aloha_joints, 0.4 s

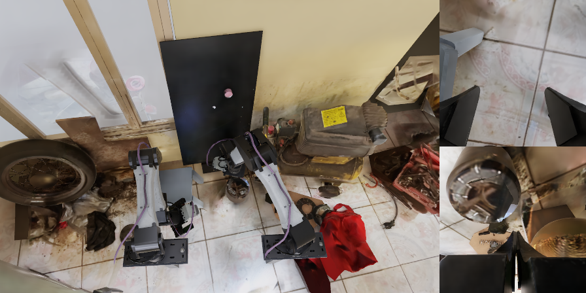R joints 24 164 87 -5 5 -51, 377 -103 179, 15 -2 -99, 95 -25 15, 0. L joints 6 175 34 60 39 75, 165 167 173, 19 -61 -77, -95 -30 1, 87. Camera -112 34 1413, 46 -3 -89, -4 -100 1
[0.099, 3.047, 0.585, 1.055, 0.686, 1.303, 1.00, 0.425, 2.863, 1.511, -0.085, 0.082, -0.889, 0.00]

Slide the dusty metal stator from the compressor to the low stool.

[0.104, 3.056, 0.593, 1.045, 0.742, 1.330, 1.00, 0.410, 2.980, 1.614, -0.081, 0.102, -0.923, 0.00]
